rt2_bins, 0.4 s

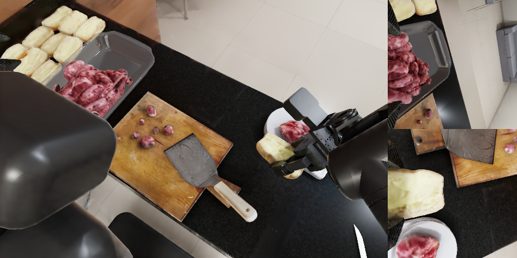R 429 -236 121, 9 34 -94, 97 -24 1, 66. L 267 441 251, 75 -32 -58, -38 -92 2, 95. Camera 82 -196 763, 40 26 -88, 55 -84 0

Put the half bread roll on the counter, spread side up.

0 147 42 120 127 128 91 82 128 128 128 128 128 128 0
